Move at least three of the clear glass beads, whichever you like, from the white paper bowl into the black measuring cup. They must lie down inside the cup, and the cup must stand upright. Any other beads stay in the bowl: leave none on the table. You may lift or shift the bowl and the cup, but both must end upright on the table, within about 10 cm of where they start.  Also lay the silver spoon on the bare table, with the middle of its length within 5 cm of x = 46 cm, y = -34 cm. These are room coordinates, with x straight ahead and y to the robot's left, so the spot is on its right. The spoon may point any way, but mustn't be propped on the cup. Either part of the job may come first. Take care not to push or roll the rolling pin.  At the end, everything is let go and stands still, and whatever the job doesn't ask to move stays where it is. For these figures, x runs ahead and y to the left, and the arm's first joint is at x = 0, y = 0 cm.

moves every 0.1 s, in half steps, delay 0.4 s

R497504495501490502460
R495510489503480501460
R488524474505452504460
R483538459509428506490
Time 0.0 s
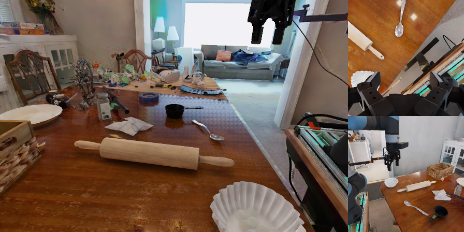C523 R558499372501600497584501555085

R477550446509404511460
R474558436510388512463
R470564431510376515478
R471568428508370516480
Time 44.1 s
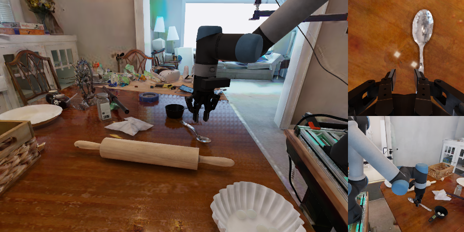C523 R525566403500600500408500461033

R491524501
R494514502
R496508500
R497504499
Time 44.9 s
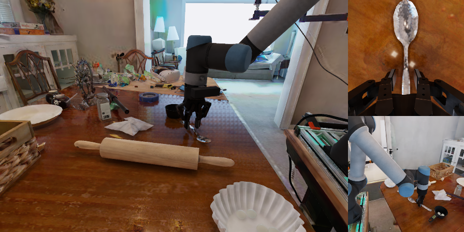C523 R519573402500600500408500461033

R500498500500500500467
R501498502500500500467
R501498502500500500467
hold
R501498502500500500476
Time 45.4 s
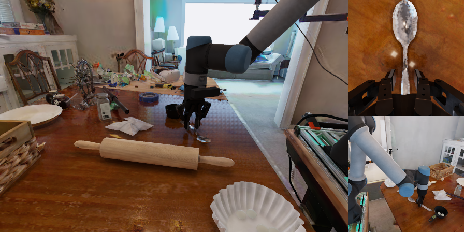C523 R519573402500600500408500461033

R501498502499500498488
R500498500500500500488
R500484500500500500488
R498470501
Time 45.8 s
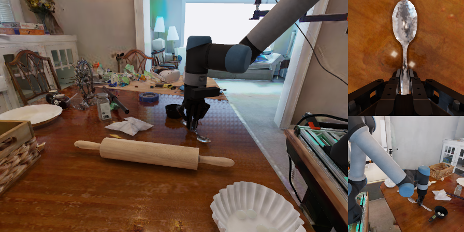C523 R519573402500600500408500461013

R499432503
R499396506
R507384529
R516382551
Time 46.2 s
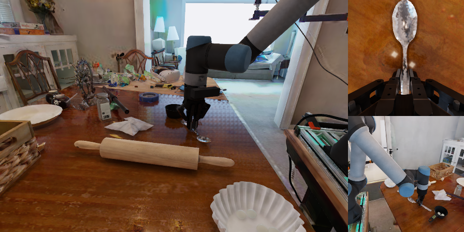C523 R519573401500600500408500461013

R533410597
R548436635
R562460672
R571476697
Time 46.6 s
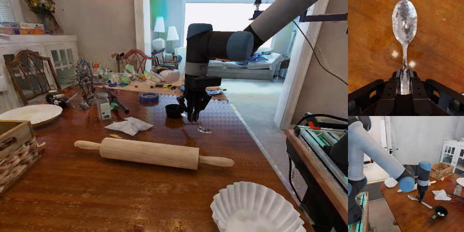C523 R519563402500600500408500461013

R577486711
R582492718
R582498718
R580500715
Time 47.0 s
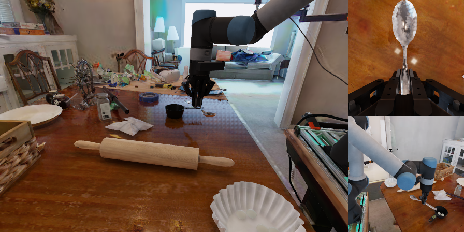C523 R524555417500600500408500461013

R571520690
R562540664
R545574619
R530602581
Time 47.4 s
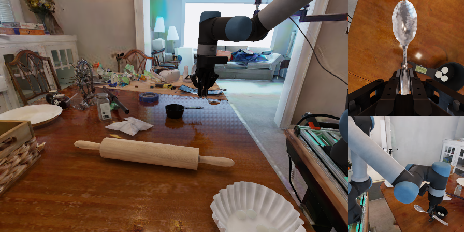C523 R534553442500600500408500461013

R517604549
R507596526
R503576512
R503558505
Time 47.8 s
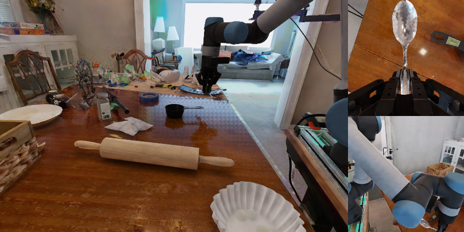C523 R542559463500600500408500461013

R501542502
R503530501
R502520499
R502514499
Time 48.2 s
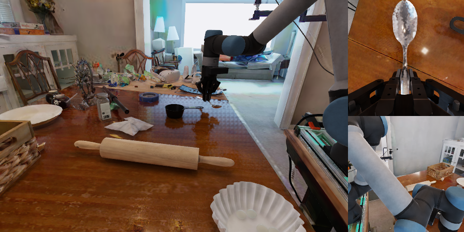C523 R543569467500600500408500461013

R500510500
R500508500
R500506500
R500504500
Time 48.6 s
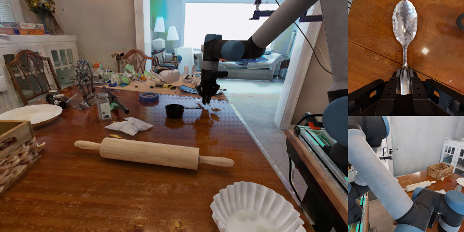C523 R543571467500600500408500461013

hold
hold
R500500500500500500540
R500498500500500500540
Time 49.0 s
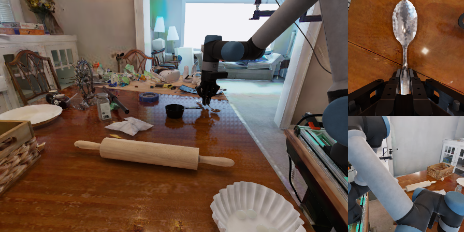C523 R543573467500600500408500461013

R500492500500500500540
R500484500500500500540
R500456500500500500540
R500428500500500500540
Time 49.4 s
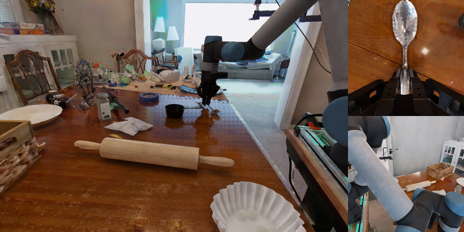C523 R543573467500600500408500461013

R499386503500500500537
R499354503500500500533
R498352504502500499530
R499360503503500501520
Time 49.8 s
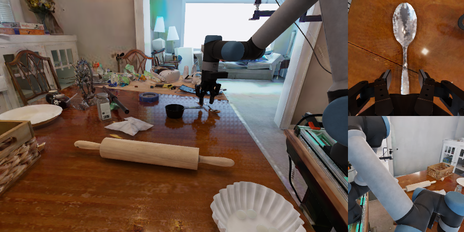C523 R543571466500600500408500461052

R499390503503500501506
R498416501
R498442501
R498462501
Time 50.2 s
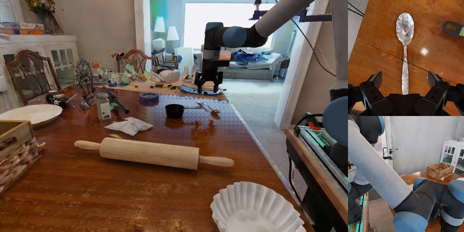C523 R543558466500600499408500461082

R497474502
R497482502
R498486504
R497488502
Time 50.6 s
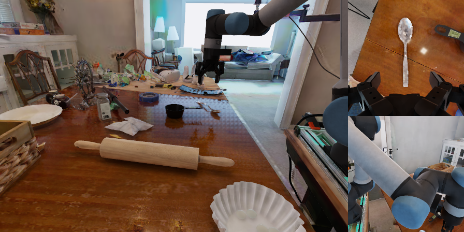C523 R543547466500600499408500461085

R498492501
R498496501
hold
hold
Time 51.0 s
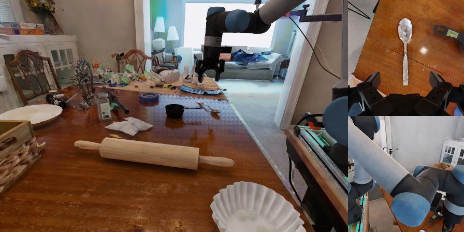C523 R543546466500600500408500461085

hold
hold
hold
hold
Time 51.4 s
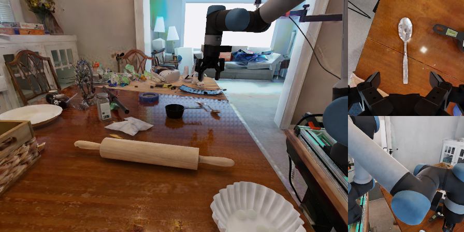C523 R543545467500600500408500461085

hold
hold
hold
hold
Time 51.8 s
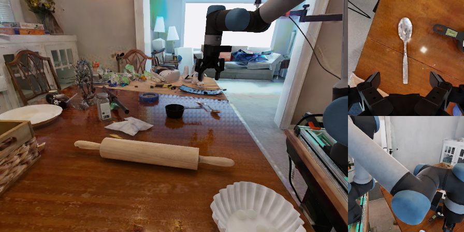C523 R543545467500600500408500461085

hold
hold
hold
hold
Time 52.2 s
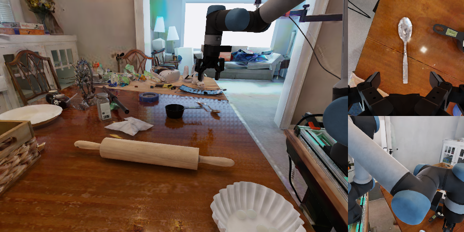C523 R543545467500600501408500461085

hold
hold
hold
hold
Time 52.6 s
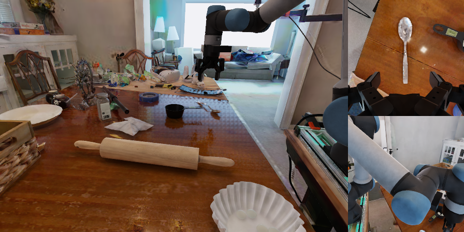C523 R543545467500600500408500461085

done
